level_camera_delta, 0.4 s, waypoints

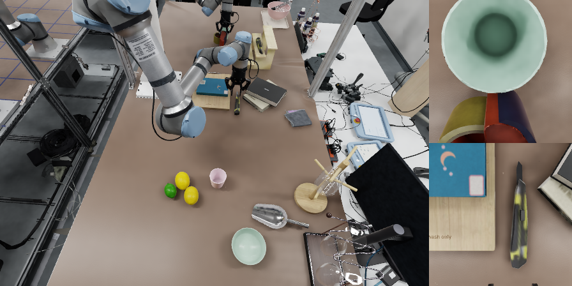R 147 853 935, -1 99 -11, 100 0 -7, 43. L 96 916 1630, -9 94 -33, 97 0 -24, 41. Camera 997, 3 82 57, 100 -3 0

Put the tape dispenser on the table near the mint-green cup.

R500500500500500500499 L498502502500500500460
